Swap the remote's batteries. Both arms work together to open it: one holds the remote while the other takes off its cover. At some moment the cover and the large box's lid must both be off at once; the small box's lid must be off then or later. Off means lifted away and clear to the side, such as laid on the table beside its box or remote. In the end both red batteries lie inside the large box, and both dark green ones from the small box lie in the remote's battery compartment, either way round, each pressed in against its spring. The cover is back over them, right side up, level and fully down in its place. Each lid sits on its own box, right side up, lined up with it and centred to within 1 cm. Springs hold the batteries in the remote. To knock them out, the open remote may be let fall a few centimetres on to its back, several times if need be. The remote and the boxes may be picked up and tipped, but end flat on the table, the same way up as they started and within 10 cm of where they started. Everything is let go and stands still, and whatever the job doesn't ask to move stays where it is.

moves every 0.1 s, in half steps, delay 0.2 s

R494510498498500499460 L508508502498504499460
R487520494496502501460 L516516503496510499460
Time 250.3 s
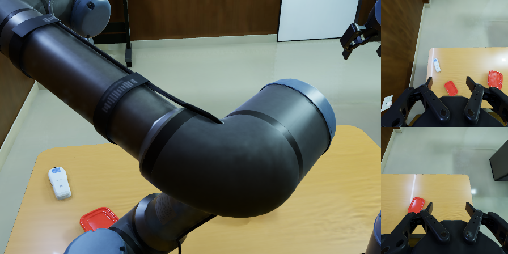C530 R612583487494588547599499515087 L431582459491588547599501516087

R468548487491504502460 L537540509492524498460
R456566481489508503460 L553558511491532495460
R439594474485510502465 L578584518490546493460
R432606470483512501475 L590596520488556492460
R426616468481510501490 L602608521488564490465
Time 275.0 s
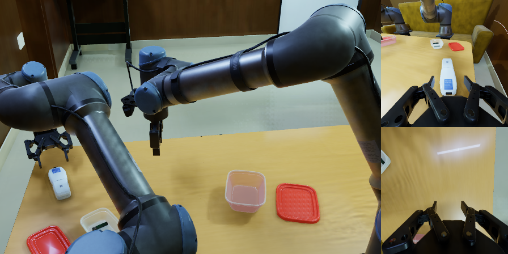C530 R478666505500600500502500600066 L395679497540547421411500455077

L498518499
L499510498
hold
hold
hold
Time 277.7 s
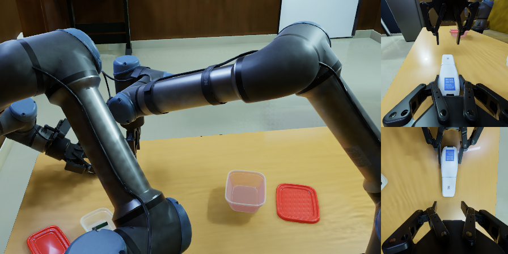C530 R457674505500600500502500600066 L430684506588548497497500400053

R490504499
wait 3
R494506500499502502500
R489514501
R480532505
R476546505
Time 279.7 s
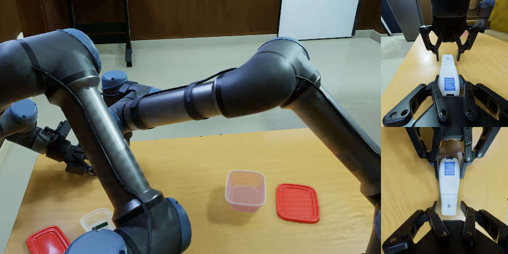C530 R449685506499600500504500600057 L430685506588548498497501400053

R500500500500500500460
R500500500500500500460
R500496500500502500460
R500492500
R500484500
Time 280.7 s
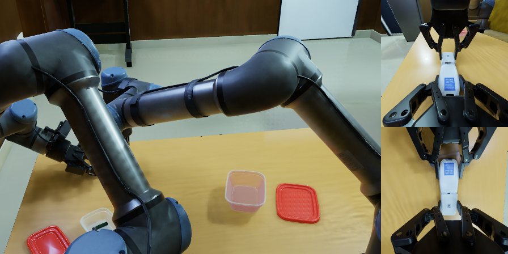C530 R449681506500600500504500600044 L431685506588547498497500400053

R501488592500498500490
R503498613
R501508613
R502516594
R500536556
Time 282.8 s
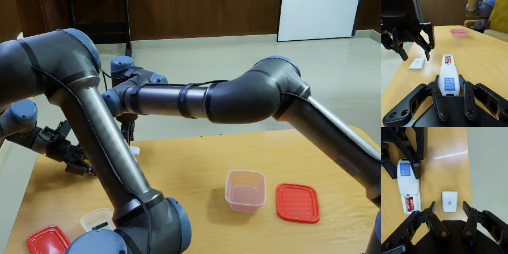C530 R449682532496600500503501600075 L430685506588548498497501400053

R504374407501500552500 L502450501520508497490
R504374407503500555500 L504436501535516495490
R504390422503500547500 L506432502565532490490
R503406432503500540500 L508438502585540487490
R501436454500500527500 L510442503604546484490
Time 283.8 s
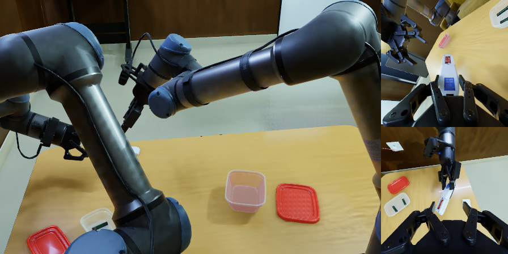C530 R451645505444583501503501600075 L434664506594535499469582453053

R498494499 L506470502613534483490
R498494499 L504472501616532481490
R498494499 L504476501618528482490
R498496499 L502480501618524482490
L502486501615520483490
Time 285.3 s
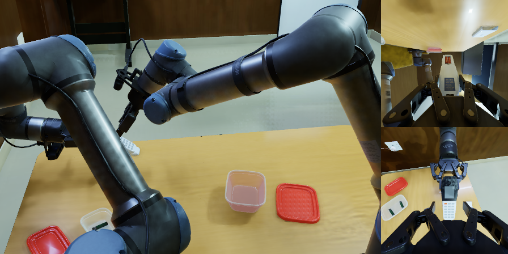C530 R446651505444583501503500600075 L436653506600509497503501600053

R479536500
R492520500
R496512501
R500506500
R500506500
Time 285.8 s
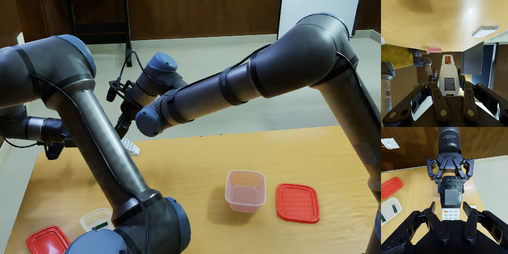C530 R441658506444583501503500600075 L436653506600509497503501600053

R502506501
R502506501
R502506501
R500504500
hold
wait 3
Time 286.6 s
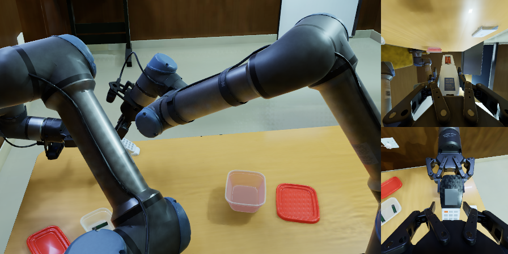C530 R441659506444583501503501600075 L436653506600509497503501600053

R503502505500500500460
R506504508500500500460
R506504508500500500460
R501500502500500500460
R502500501500500500460
R502500501500500500460
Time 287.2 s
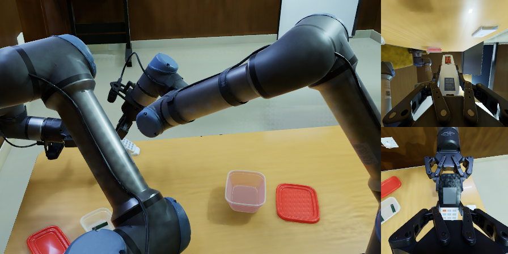C530 R441659507444583501503501600050 L436653506600509497502501600053

R500500500500500500460 L500500500500500500521
L500500500500500500521
R502506501500500494490 L485498500500500500521
R502512501499500487490 L469498499500500500515
R501524498500500471490 L427494502
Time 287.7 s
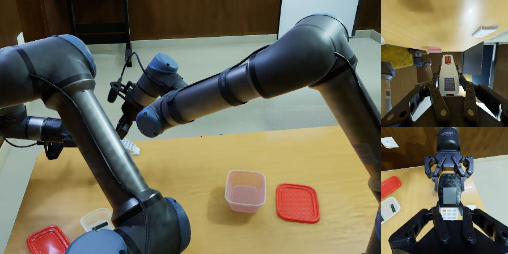C530 R442660507444583501503501600050 L435653506600509497502500600066

R497536495499500460490 L398494502
R500550494498500443490 L374492503
R501560496499500433490 L377492502
R501556496498500435490 L406494502
R499548496499498446490 L437498501
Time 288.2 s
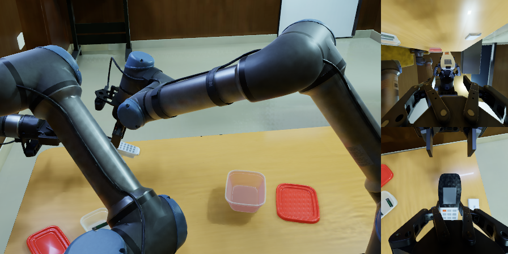C530 R442668506472596500504501600050 L415650506600510498502500600074

R499532496498500464490 L475502501
R499522496499500475490 L490504499
R499510498499500489490 L501504498
R499504498 L502502501
L500502500
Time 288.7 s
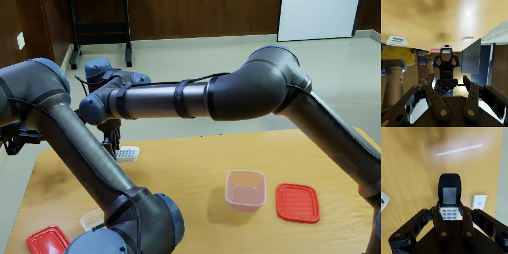C530 R443676506506600499504501600050 L404650507600509498502500600074

hold
hold
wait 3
R498498499502500501526
R498498499502500501526
R500498500500500500526
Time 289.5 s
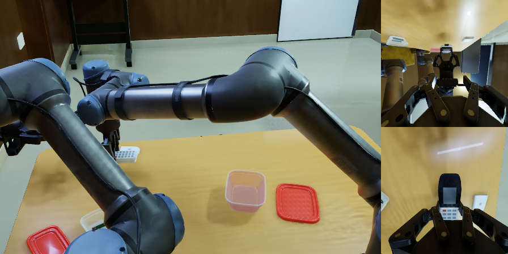C530 R443677506507600499503501600050 L404650506600509498502500600074

R500498500500502500519
R499500502500502500506
hold
hold
hold
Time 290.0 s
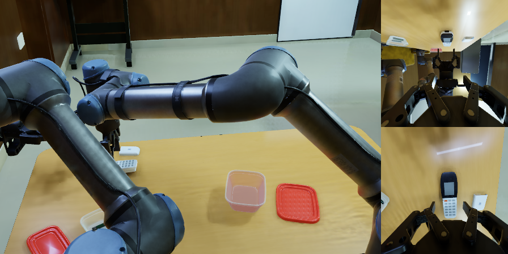C530 R442676506507600499504500600075 L404650506600509498502500600074

hold
R499512502500498500500
R499520504501496498500
R496542505501492498500
R496560505501490496500
R497554503501492498500
R502542501
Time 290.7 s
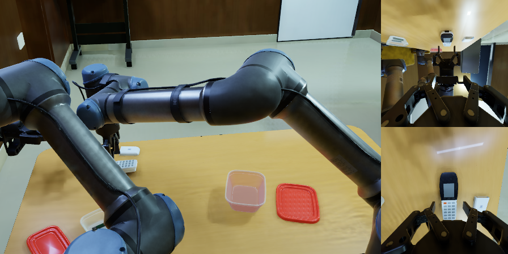C530 R442681506508600500501500600075 L404650506600509498502500600074

R502520501
R502510501
hold
hold
hold
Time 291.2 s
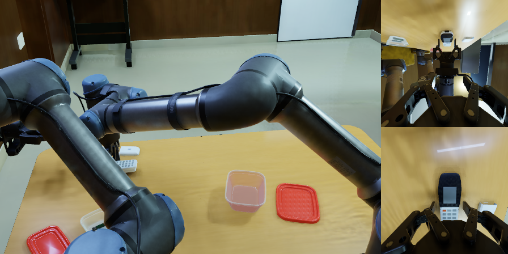C530 R442688507509600500498500600075 L404650506600509498502500600074

R500500500500500500460
R500500500500500500460
R500500500500500500460
R500500500500500500460
R500500500500500500460
R500500500500500500460
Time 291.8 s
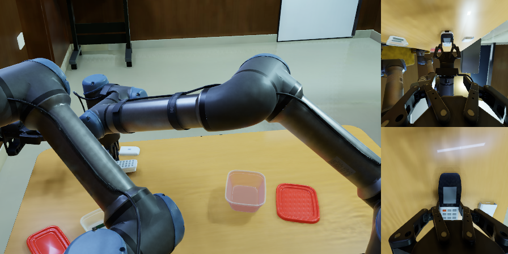C530 R442688507509600500498500600049 L404650506600509498502500600074

R500486500499500502460
R500474500
R499444498501502519490
R497424497500502535490
R495404496500504565490
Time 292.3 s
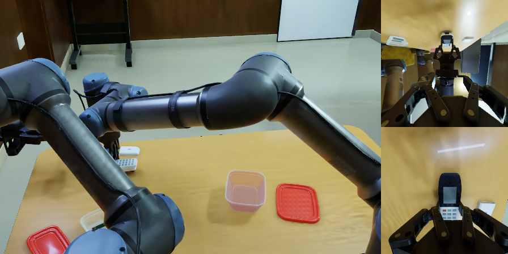C530 R442685507507600500498500600049 L404650506600509498502500600074

R494402498502504580490
R497408497502504580490
R497420497501504567490
R499446498500502544490
R501462498500502529490
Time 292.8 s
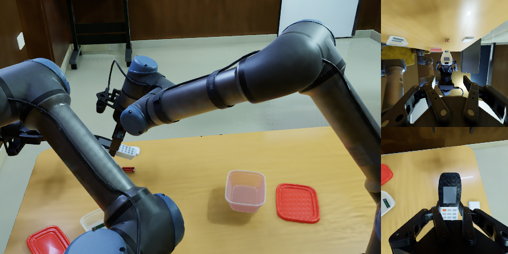C530 R441666506457590501501499600049 L404650506600509498502500600074

R498482499501500513490
R500490500500502506490
R500494500
hold
R498494499
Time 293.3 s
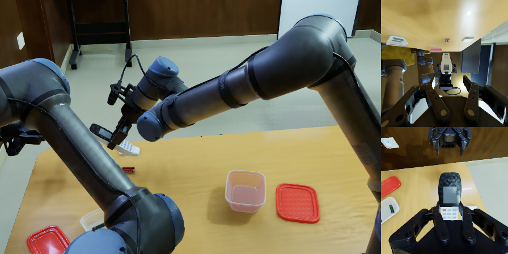C530 R441661506442582502503499600049 L404650506600509498502500600074

R498494499
hold
hold
hold
hold
hold
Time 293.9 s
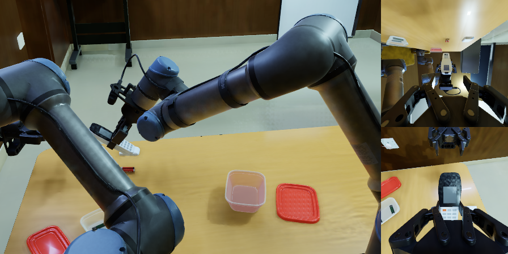C530 R441660506442582502503499600049 L404650506600509498502500600074

L511500499
L521502500
L549504497
L570504495
L595506494
L604508495
L599508495
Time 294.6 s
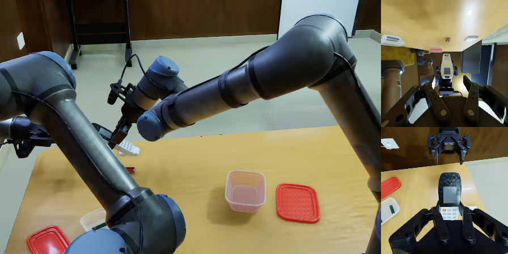C530 R441660506442581502503499600049 L414651506600509497503501600074

L588506496
L561502499
L542500500
L516498501
L508496500
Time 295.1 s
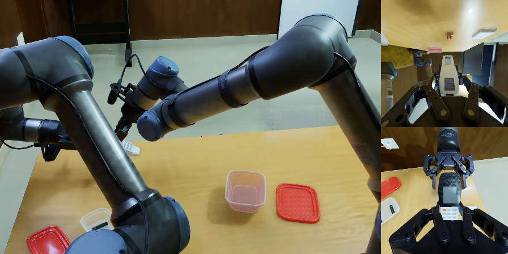C530 R441660506442581502503499600049 L434654505600509497503501600074

hold
hold
hold
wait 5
L496500501500500500460
L492500500500500500460
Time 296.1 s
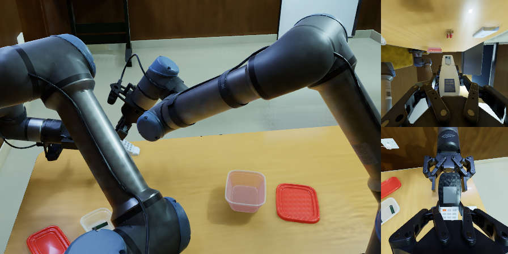C530 R441660506442581502503499600049 L435653505600509497502500600074

L492500500500500500460
L494502498500500500460
L496502501500500500460
L496504501500500500460
L498504501500500500460
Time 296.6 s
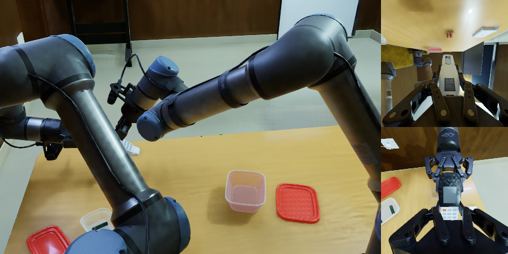C530 R441660506442581502503499600049 L435653505600509497503500600054

L498504499
L498504499
L498504499
L498504501
L498504501
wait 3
R502502501500500500521
R502502501500500500521
R508492500500500500521
R515482498500500500514
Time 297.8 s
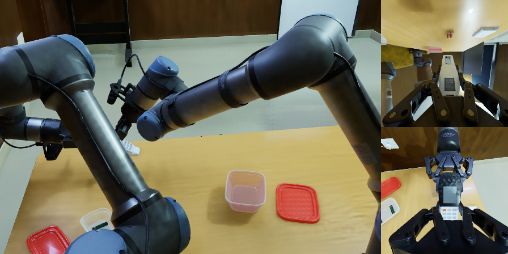C530 R441660506442581502503499600049 L435653505600509497503501600054

R530474498500498494500 L485500500
R540472499499498487500 L471498500
R541502502500498473500 L451502490482498503490
R534530504500498463500 L439506482467496505490
R528570504501496446500 L441520466435490510490
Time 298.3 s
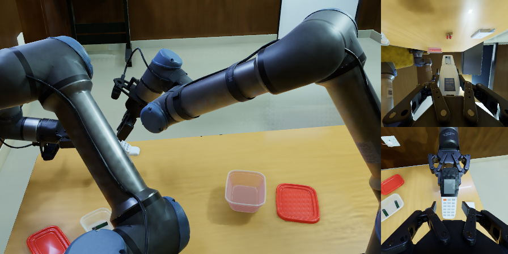C530 R446656505447585502502499600070 L431653505600510497502501600054

R528594504499496437500 L448530456416488511490
R524596505499496439500 L458536444392482515490
R522584504499496448500 L458534444385480517490
R514558502500498465500 L462532445380476517490
R510542501498498477500 L464532450380474517490
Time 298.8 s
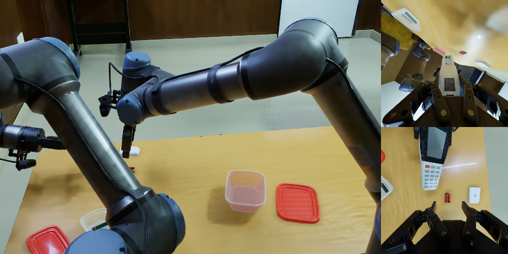C530 R453671507486599501499499600070 L419659496599517499491559581054

R504520499499500489500 L467528455383470516490
R502512501 L470526460383468516490
R500506500 L475520466383464516490
R500506500 L478518469383462516490
R500506500 L482514474385460517490
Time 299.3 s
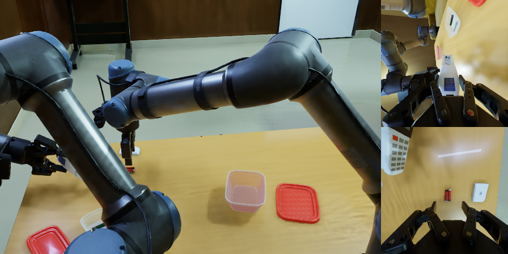C530 R455677507500600500498500600070 L411666485596529499471596495054

R500506500 L485514479387458517490
L490510485391454516490
L491506487393452517490
L495504490409458513490
L496502493424466511490
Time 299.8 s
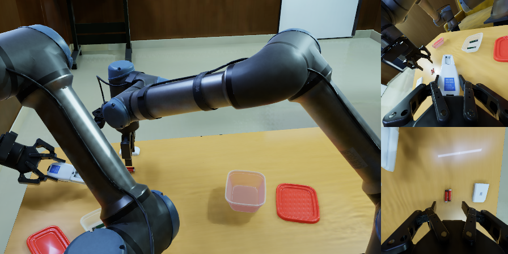C530 R455678507500600500498500600070 L407670481592540498476554419054

L499502496450478508490
L499500498467486507490
L501498498487494502490
hold
hold
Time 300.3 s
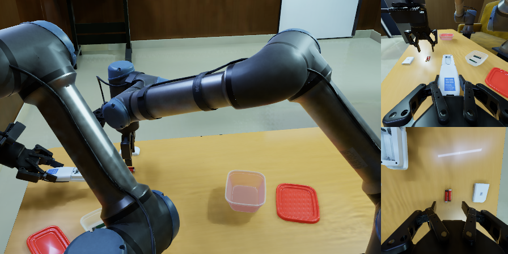C530 R455678507500600500498500600070 L406671479588547498497500400054

hold
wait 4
R496508499500502500471 L500514500
R492518498500504500471 L500530500
R488536499500506500472 L500560500499500502490
R486548498499508502488 L502578501
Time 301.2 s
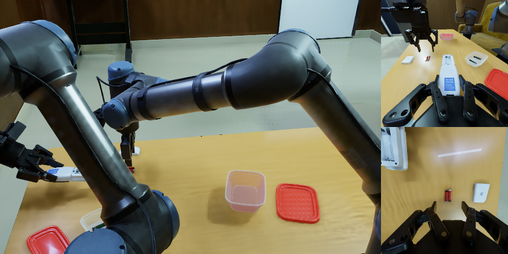C530 R454679507500600500499500600061 L406671479588547498498499400054

R490544499 L502570501
R496534499 L502550501
R501518498 L502524501
R501510498 L502512501
hold
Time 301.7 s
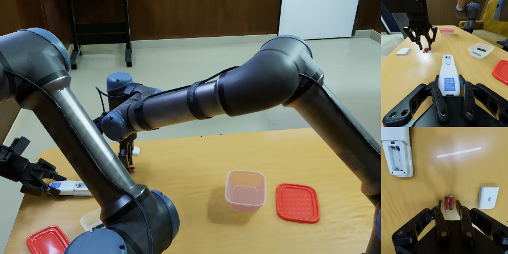C530 R452687507500600500503500600041 L406684479588547498498499400054

hold
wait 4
R500498500500500500460 L500500500501500502521
R500498500500500500460 L500500500501500502521
R502498501500500500460 L494486500500500500521
R500498500500500500476 L487472501500500500515
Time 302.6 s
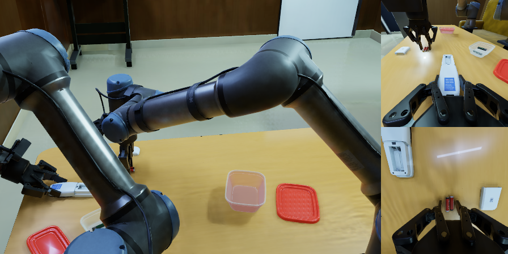C530 R452688506500600500503500600032 L407685479588548498498499400057

R500486500500500500482 L477450500
R500474500500500500481 L471438500
R509446498500500500481 L483448493507504504500
R518428495 L501468488515508506500
R551434483 L528488475535520516500
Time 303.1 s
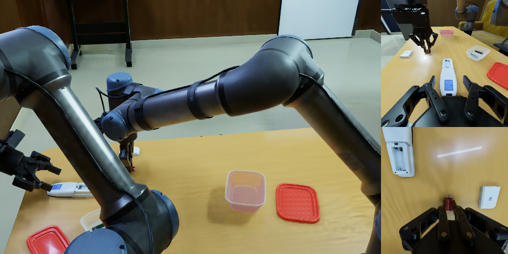C530 R453686506500600499503501600019 L403678479588548498498499400074

R576456474502502501490 L539496466547530524500
R607476462502504501490 L558500450563546533500
R622484458502506501490 L566500444570556537500
R634488455500506500490 L572500438574566540500
R632488455500506500490 L572500438569570541500
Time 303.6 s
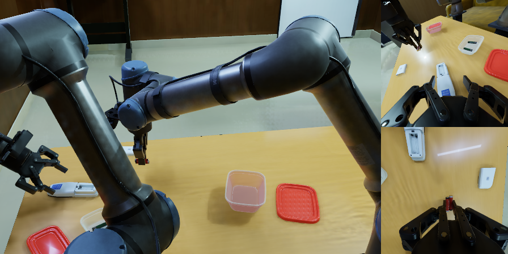C530 R468675500500600500504500600019 L411675472578563497473530408074

R632490455500506500490 L572500438563576541500
R632492455501506502490 L572498438561580542500
R632492455501506502490 L572498438552584542500
R632490455 L572500438548588541500
R632490455500506500490 L572500438540592541500
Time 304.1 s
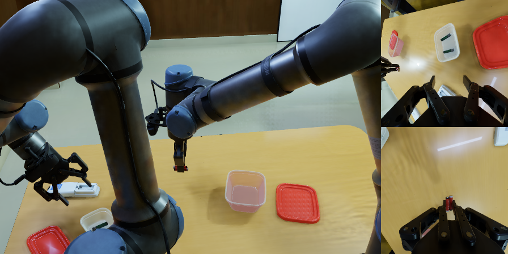C530 R499674489500600500509500600019 L428675457552586498419548465074

R630492454 L572500438536594542500
R616494459500506500490 L570498439527594543500
R602494463 L569500441521592542500
R569494476 L559500448513580535500
R546496484502502501490 L550500456508568529500
